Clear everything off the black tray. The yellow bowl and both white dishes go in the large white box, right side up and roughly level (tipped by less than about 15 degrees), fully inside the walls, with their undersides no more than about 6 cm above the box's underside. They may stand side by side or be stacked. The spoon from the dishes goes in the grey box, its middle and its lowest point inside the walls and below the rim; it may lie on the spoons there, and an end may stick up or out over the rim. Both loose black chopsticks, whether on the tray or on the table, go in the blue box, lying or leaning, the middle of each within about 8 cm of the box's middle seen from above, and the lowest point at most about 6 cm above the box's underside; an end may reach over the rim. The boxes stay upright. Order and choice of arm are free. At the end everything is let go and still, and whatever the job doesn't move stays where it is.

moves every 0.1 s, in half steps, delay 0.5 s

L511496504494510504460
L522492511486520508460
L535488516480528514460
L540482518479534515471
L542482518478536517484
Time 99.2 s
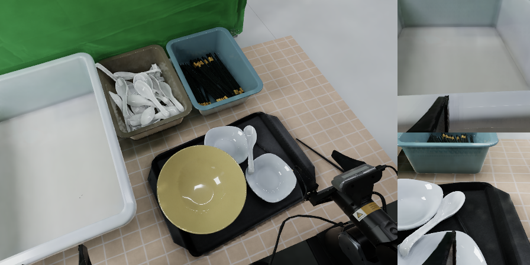C562 R568635303466533588593499536100 L435627252470530591595498532100

L544484519478538519495
L542486518479538522500
L545488517479538522500
L545490517481538523500
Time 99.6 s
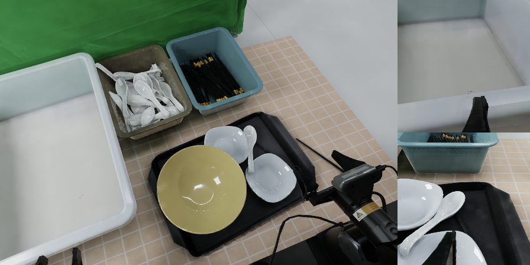C562 R568635303466533588593499536100 L439627254480537591598505519041

L545490515481538523500
R507498503494502489460 L545492515482540523500
R513496505489504479460 L547494516484540524500
R521490508482506469460 L550496515485542522500
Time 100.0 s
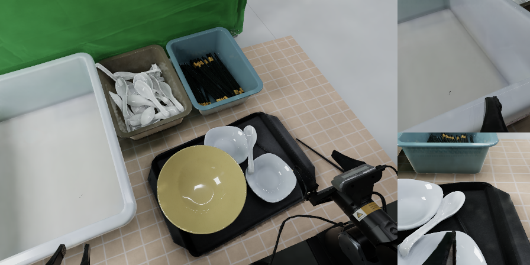C562 R568635303466533588593499536100 L447626256495547588598517497037

R524486509480504462460 L555496513485542522500
R525488512476502463471 L558498512487542523500
R525492512474500462487 L558500512487540523500
R525494514471498463500 L554504510489538524500
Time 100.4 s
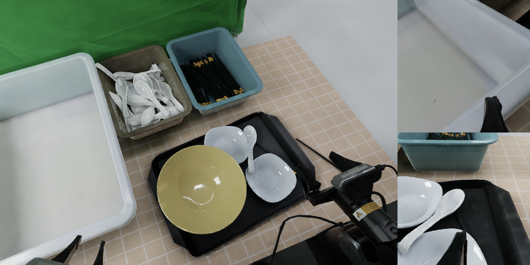C562 R568636303467536587593498536077 L452625257504555583593528477037

R527496515469496462500 L555504508491538524500
R528498517466494465500 L555506506492538527500
R530500518465490469500 L558506505494540528500
R525504518463486475500 L559510503494538526500
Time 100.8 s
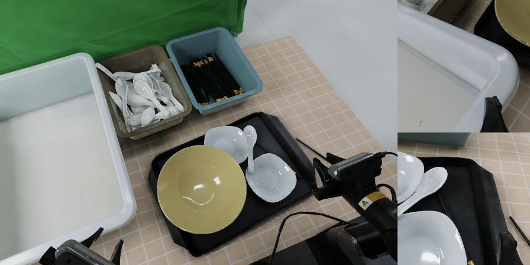C562 R572634305479554581592484535025 L462626259517564575578537450037

R521508519463484479500 L559512503494538526500
R522512521462482483500 L560514500494540526500
R526516523460482487500 L561514498496540526500
R529522524461478491500 L564516495498540527500
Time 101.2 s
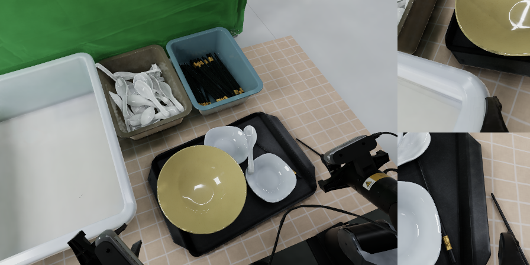C562 R578634307491572569587472540025 L470627259523571566559544432037

R529526524463478496500 L560516493499538525500
R519518518474482501500 L543510495500526517500
R516516515480484503500 L536510495501522513500
R514518514481486505500 L534510494501520513500
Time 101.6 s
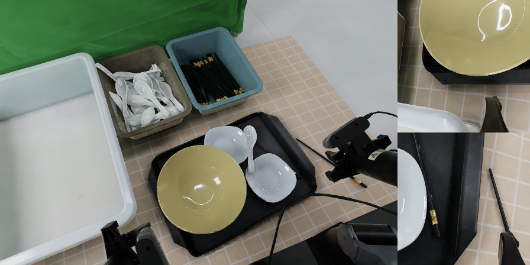C562 R581636310494585553581474552025 L478630259526576559539548421037

R512514513483488504500 L532508495502518511500
R511514511485488505500 L529506496501516509500
R510512508489490506500 L527504497501514509500
R508508507492492505500 L522502498500512506500
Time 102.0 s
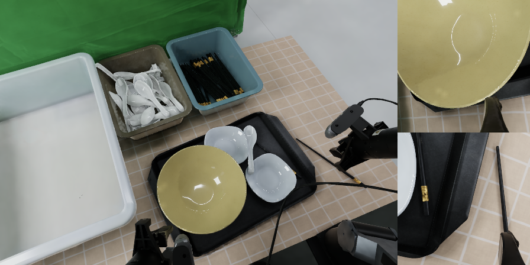C562 R586640314491594532575485565025 L486634258526581552515550415037

R504508506493494506500 L520502499502510507500
R503508508493494506500 L520502497502510507500
R502504505494496504500 L516502498500508504500
R502504505494494504500 L515502499500506504500
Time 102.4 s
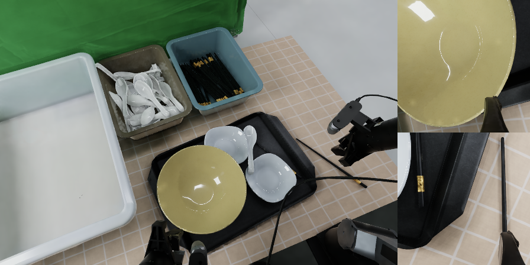C562 R589643316488596525571491570025 L490636257526582550505551414037

R504506506493494506500 L516502498500508504500
R503504503496496505500 L513500499501506503500
L511498500
L508498501
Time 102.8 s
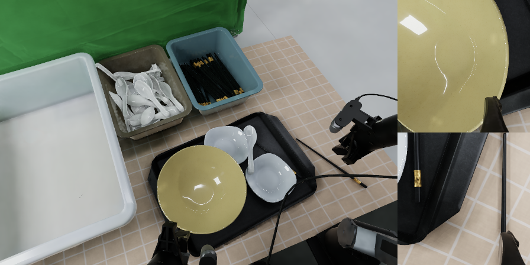C562 R590645316486597520569495572025 L492637256526583549498551414037

L508498501
R497498501 L506496502
L506496502
L506496502
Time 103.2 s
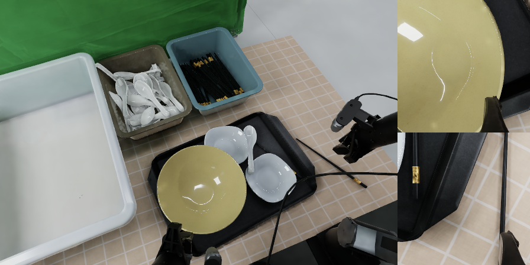C562 R591646317484597518568498574025 L493637256526584548494551414037

L504498500
hold
hold
hold
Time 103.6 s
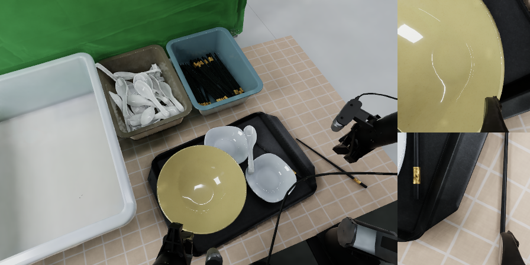C562 R591646317483597517567499574025 L494637256526584548493551415037

hold
R508520495
R516540487
R521562480 L505516510
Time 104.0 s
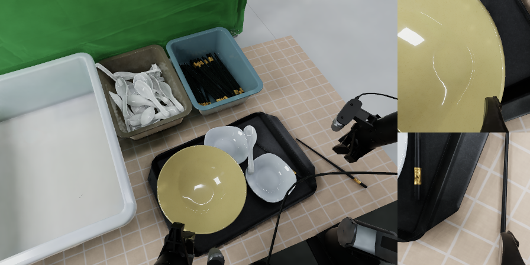C562 R591646317483597517567499574025 L494637256526583548493552415037

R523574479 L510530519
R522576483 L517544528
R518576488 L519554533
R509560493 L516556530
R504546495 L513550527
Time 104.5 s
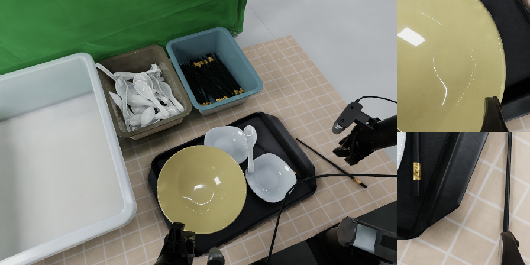C562 R593650315482597516567500574025 L494637256526584548493551414037

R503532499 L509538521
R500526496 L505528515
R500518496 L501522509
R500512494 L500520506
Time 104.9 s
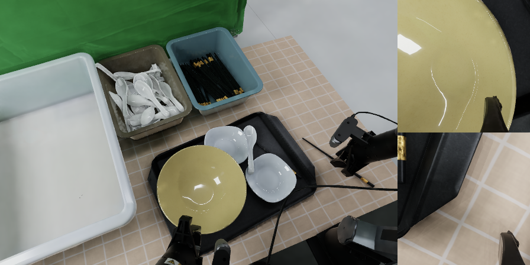C562 R595662313481597517567500574025 L498645261526584548492551415037

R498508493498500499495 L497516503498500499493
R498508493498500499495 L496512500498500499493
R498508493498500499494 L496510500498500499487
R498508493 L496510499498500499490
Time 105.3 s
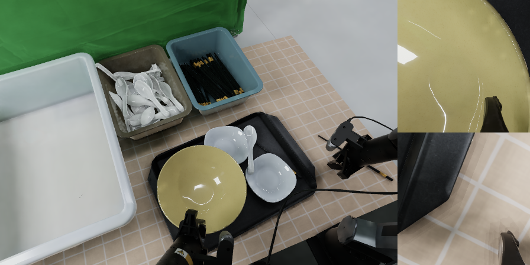C562 R596666314482597518567499574025 L500650264526583549493552415037

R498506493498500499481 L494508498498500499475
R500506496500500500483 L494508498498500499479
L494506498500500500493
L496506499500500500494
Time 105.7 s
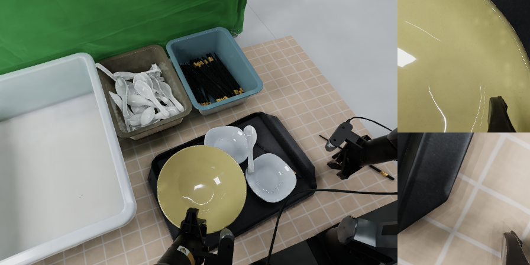C562 R596666314482597518567499574020 L500651265526583549493552415028

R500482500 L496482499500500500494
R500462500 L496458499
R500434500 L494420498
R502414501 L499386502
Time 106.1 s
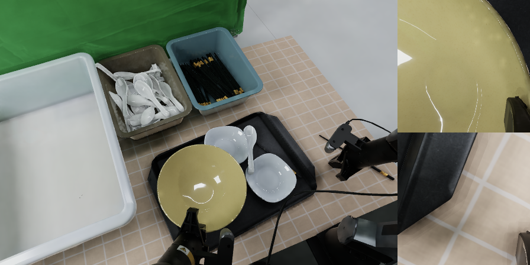C562 R596667313482597517567499574000 L500651265526584548493552415008

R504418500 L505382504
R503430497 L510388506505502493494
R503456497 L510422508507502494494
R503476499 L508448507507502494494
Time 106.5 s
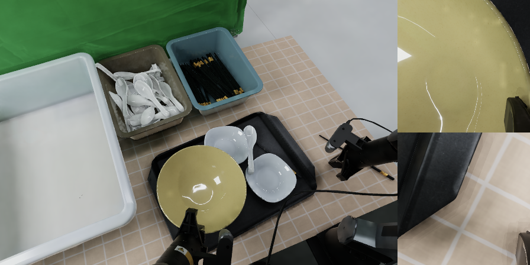C562 R595663313481597518567500574000 L499649264524585547492550414007

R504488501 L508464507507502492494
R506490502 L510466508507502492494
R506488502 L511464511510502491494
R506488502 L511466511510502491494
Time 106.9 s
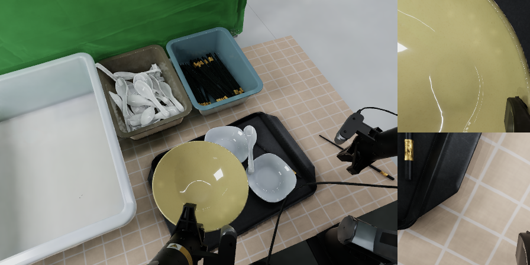C562 R595652313481597517567500574000 L499635263523586545492548412007

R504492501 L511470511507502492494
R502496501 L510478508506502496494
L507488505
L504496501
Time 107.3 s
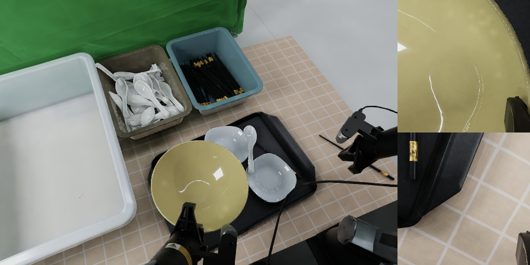C562 R595652313481597517567500574000 L498635263523587544492547412007

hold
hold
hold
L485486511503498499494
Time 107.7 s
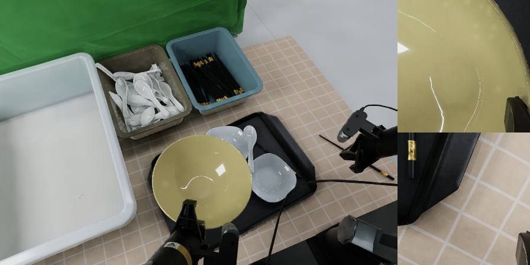C562 R595651313482597517567499574000 L499631264525585547493550414007

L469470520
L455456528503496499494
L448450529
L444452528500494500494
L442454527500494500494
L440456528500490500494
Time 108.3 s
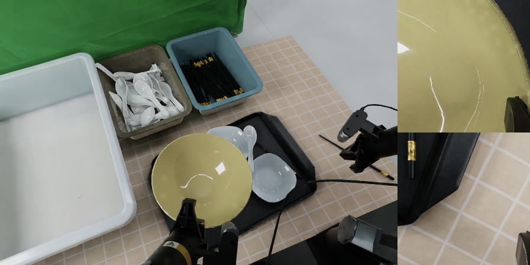C562 R595651313482597517567499574000 L498629266526584549494552415007

L440458528498490499494
L437460529499488497494
L437464529499486497494
L435468529501484498494
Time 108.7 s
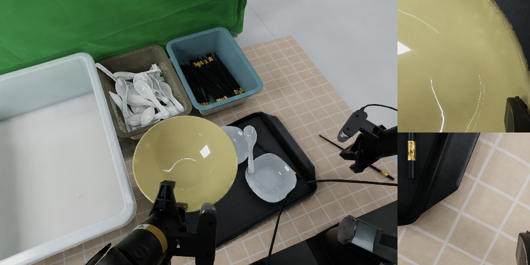C562 R595651313482597517567499574000 L489621272524582551496554416007

L433472528501482496494
L431478529501478496494
L431482529501476496494
L430488531501472496494
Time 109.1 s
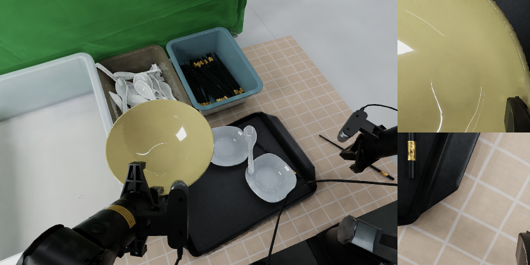C562 R595651313482597517567499574000 L477614278520582554503554416007

L428494530500468496494
L428504532500466496494
L426510531500464496494
L423516532501462498494
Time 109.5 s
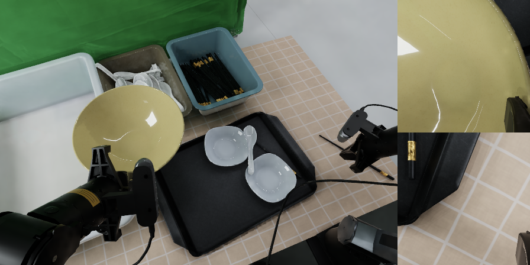C562 R595651313482597517567499574000 L467610283514581557512556418007

L422516536503464497494
L423518539503466497494
L424522537503468497494
L426528536503472497494
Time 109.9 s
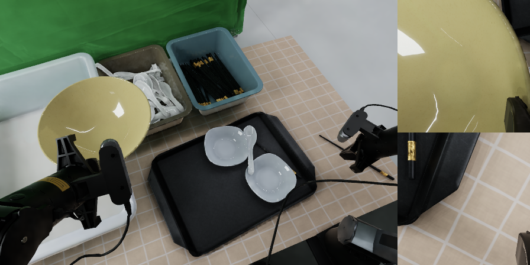C562 R595651313482597517567499574000 L454608287504580559526556422007

L426530536505474498494
L428534537504478500494
L431540535503480499494
L431548534501484498494
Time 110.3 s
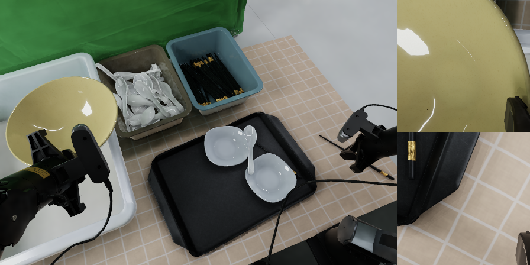C562 R595651313482597517567499574000 L440612292491580559543556429007

L434552532501486498494
L436554531501490498494
L441558531501492496494
L444560530500494496494
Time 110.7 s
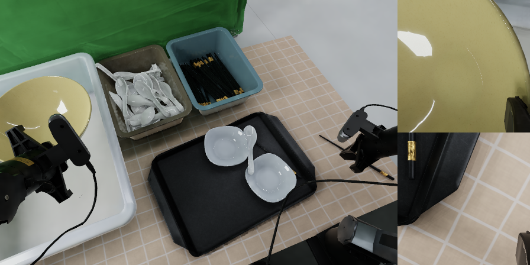C562 R595651313482597517567499574000 L428616298483579559551558437007

L444562528500496496494
L444560528501496498494
L443556532
L444554534505496498494
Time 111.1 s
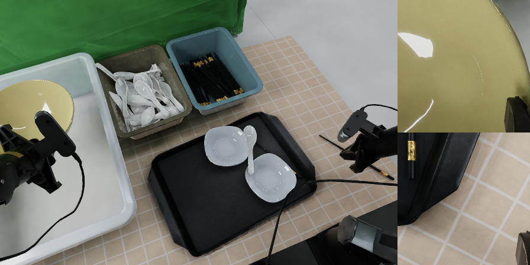C562 R595651313482597517567499574000 L418623302479579557555558440007

L446554535505496498494
R517494511498498499524 L457548528505496498494
R533486519498496499524 L467544524504496500494
R544482525498494499516 L480536518
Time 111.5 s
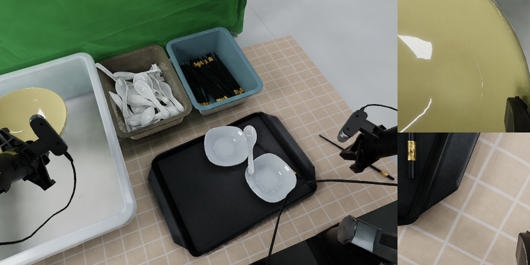C562 R595651313482597517567499574000 L407635306478581555557556440007

R543486523498490499500 L488526515504496500494
R532492517497492501500 L492516510505496498494
R525494514497492501500 L493514506
R521496512497492501500 L496516505
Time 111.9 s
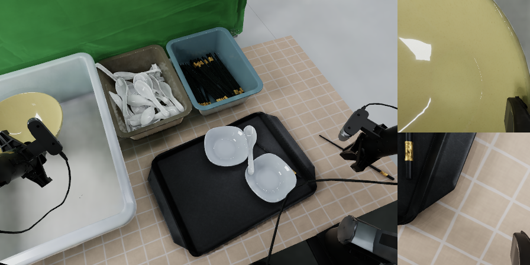C562 R598649315482597518568499574022 L400645309478581554558556440007

R516498508497494501500 L497516503
R514498508499494502500 L497518501
R513498505499494502500 L498520499
R511500504 L498518499
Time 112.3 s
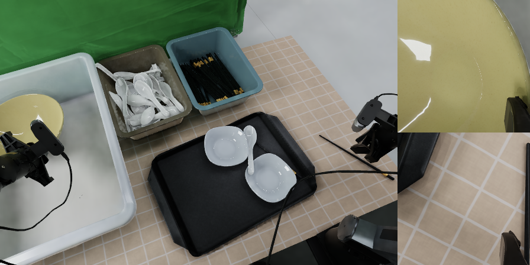C562 R604647318483597518566498575023 L399648311478580555558557441007

R509500505 L499514497
R509502505 L499510497
R509500505 L499510497501496498526
R510500506 L499510497501496498526
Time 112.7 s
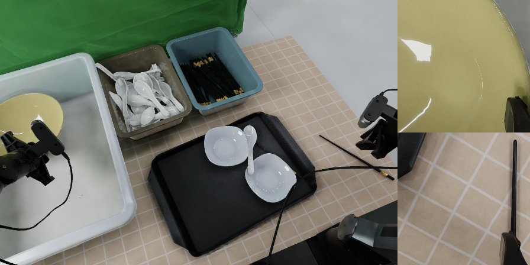C562 R607645320483597518564498577023 L398649312478580556557557441007

R505502504 L502510494500496496518
R502504501 L506516490496498494500
R500506500497496503500 L508518490494498493500
R500504500 L508516490494498493500
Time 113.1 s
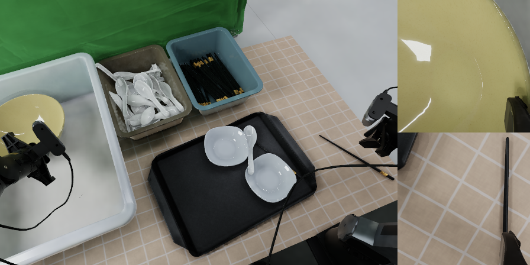C562 R609645321482597518564498577023 L398650312478580556557558442011

R499504497 L508516490495498496500
R499504497 L506514490495500496500
R498504499 L505512493
L503506497
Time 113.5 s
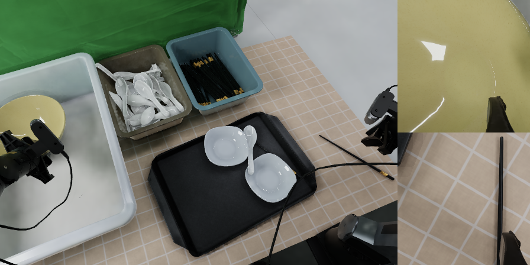C562 R610644322482597517564498577023 L397649313476578558557560444032

L503504499
hold
hold
R506522496 L505484487
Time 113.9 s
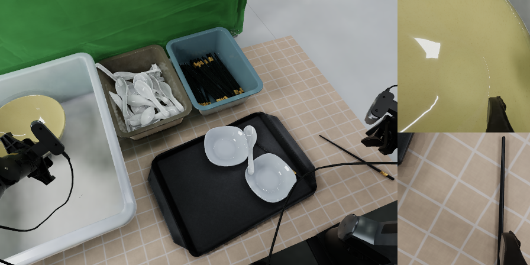C562 R610645322481597516563499578023 L398650312477579557559558443032

R512542492 L510468474
R518566488 L524450466498498493493
R520578488 L533436465501494487493
R514578492 L549438474500486477500
R510576495 L562444483500482468500
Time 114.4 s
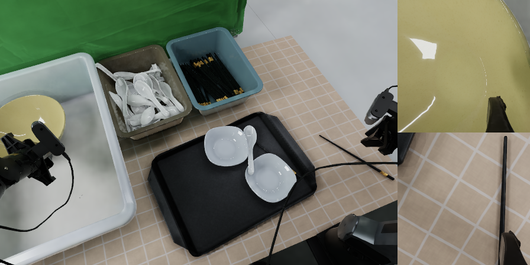C562 R610645322480597516562500578023 L398650312477579556559557443032

R505560498 L570448491500480461500
R502546501 L576444497501480460500
R500530500 L577442502503480458500
R498524499 L578442502503478458500
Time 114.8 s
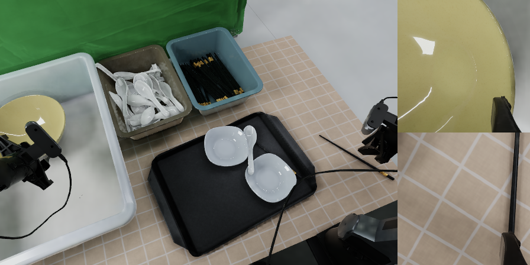C562 R613656319480597515561500579023 L403642306481581555564553445026

R496516499 L580446503502480460500
R496512499 L583448506500480461500
R496508499 L584454509499482463500
R497506497 L586458510498482465500
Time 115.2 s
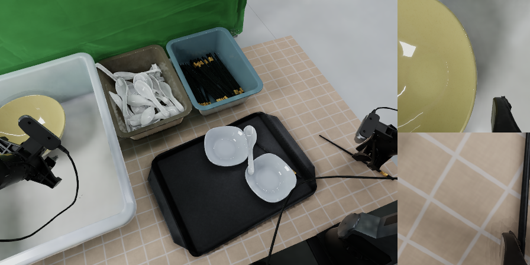C562 R614664319480597515561500579023 L413636304491585552579538451026

R497506497500504500493 L587464512500482468500
R495506496500504500493 L589468515499482470500
R496506499500502500480 L588472517498484471500
R498504499500502500483 L588476517497486473500
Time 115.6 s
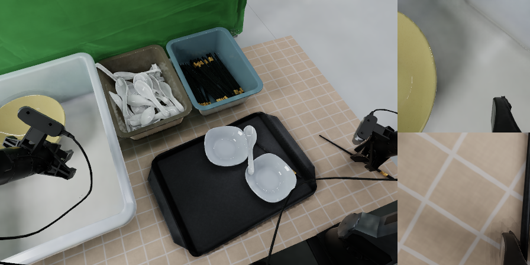C562 R614666320481597516561499579023 L428628305505586550591516462026

R499502502500502500495 L587480519497486475500
L588486521494488476500
R498478499 L588492523493488478500
R498456499 L587496525491490479500
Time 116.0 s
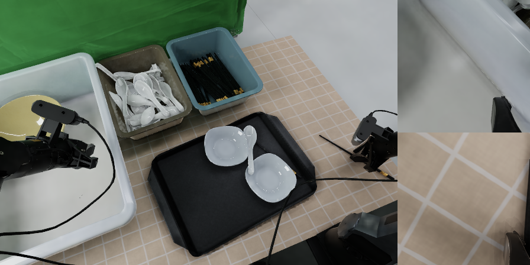C562 R614667319481597516562499579005 L442625306515586548596499472026

R494430504 L588500523491488479500
R493414508 L586502522491488479500
R481414516 L586508521490488477500
R468420522501498498496 L584510522490488475500
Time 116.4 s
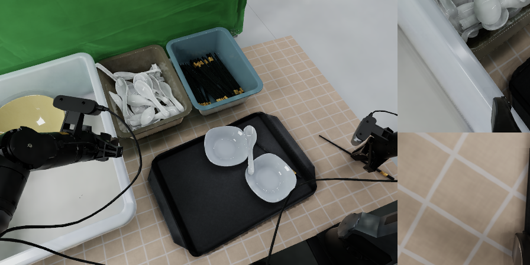C562 R614667319481597516562499578005 L454623308522586547597488478026

R455432532 L584514522489486472500
R447442537 L584518522489486472500
R443450542503500497496 L582524521488484470500
R442452544 L578530519486482469500
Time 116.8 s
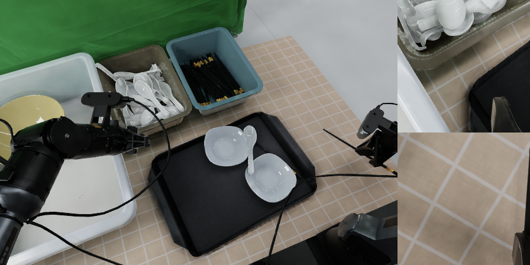C562 R612657320480597517563500577005 L468625311528586542596475486026

R441454546 L571536515485482466500
R447456544503500497496 L562538511484482468500
R462466531 L544530508490488477500
R471472525 L533530504490490481500
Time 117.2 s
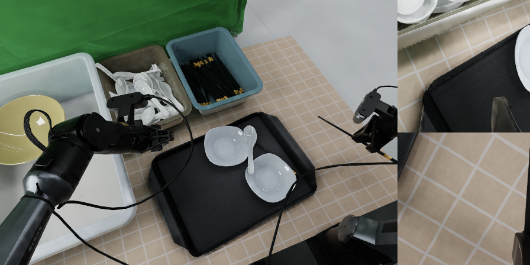C562 R605648326480597517563499578005 L481629313538585536592461496026

R474476522503500499496 L527528502491492484500
R477478521 L523526500494492487500
R480482518 L520522499496494488500
R483484515 L517520500497496490500
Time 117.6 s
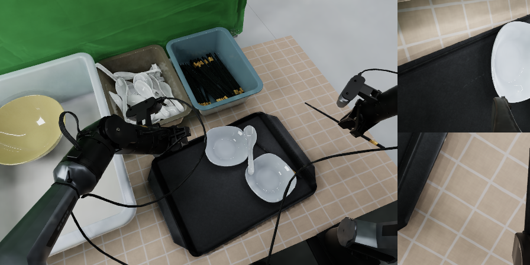C562 R595642333481596518563498578005 L492635314549581532584446510026

R489486513 L515514501498498493500
R489486511 L512514502498496493500
R489486511501500496496 L512514502498496495500
R492488510 L509510504
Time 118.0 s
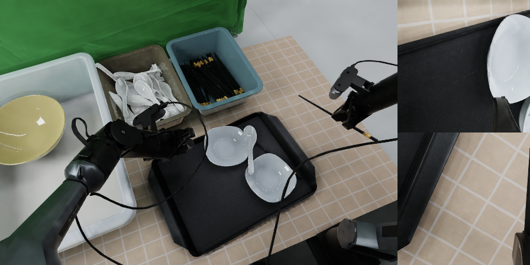C562 R590640337481596519563497578005 L495640314555578529577439518026

R494488510 L510510502500498496500
R493488512 L510512502498498495500
R496488509 L510510502
R500490506 L506506502
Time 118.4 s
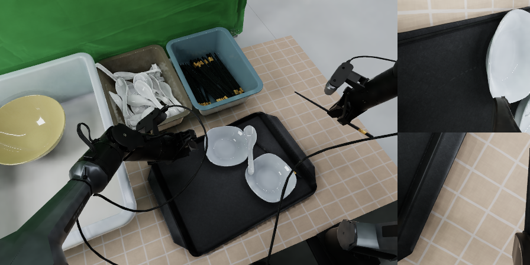C562 R587638339481596519563497578005 L497643314558576528573436522026

R502492505 L504502501
R503492503 L504502501
R503492503 L504502501
R501494503
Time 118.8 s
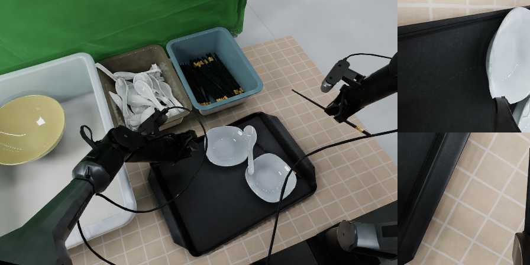C562 R586638340481596520563497578005 L498644314560575528571434524026

R502496501
hold
hold
hold
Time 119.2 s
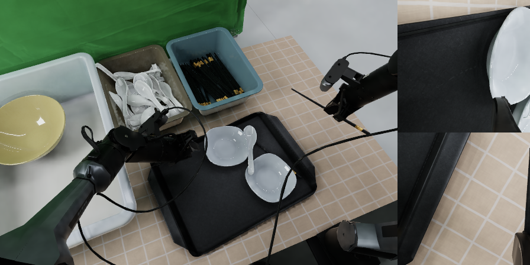C562 R586637340482596520563496577005 L498644314560575528571434525026

hold
hold
R482494514 L509516504
R463486529502500501496 L520534510
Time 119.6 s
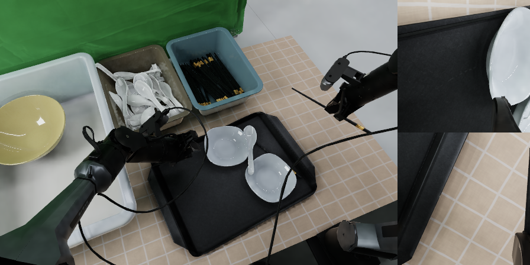C562 R586637341482596520563496578005 L499644314560575528571434524026

R446482541504502501496 L530550516
R438482545 L536556518
R434482548503502499496 L536550523
R434484548503502499496 L537540527
R434484548504502500496 L530524527505500498500
R434486548 L524514522
